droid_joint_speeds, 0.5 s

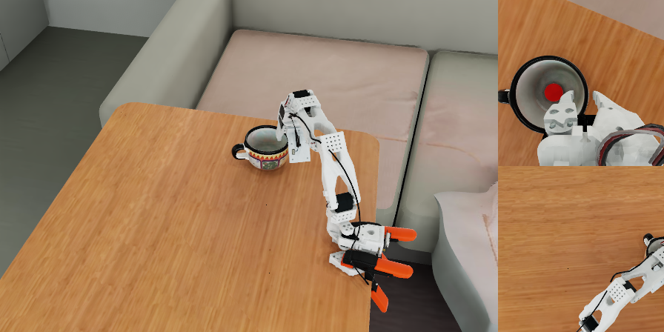R joints 59 42 -50 78 85, 167 -264 63, 17 -29 -94, -92 -40 -4, 24. Camera 36 740 868, 16 -73 -66, -98 -21 0

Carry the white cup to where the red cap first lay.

[-0.01, 0.00, 0.07, -0.05, 0.00, 1.00]
